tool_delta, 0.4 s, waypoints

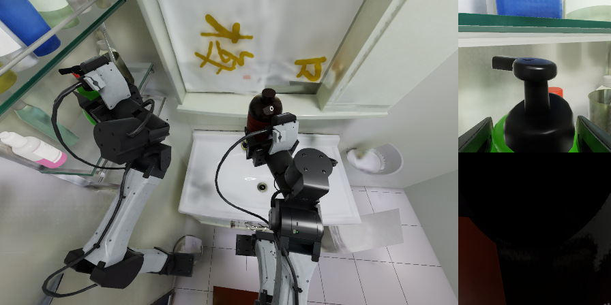R 71 331 266, -30 5 95, 95 1 30, 75. L -315 225 305, -83 -23 51, 52 4 85, 61. Camera 828, -3 86 50, 100 4 0

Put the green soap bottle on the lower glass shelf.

R500500500500500500477 L498478532514500501460
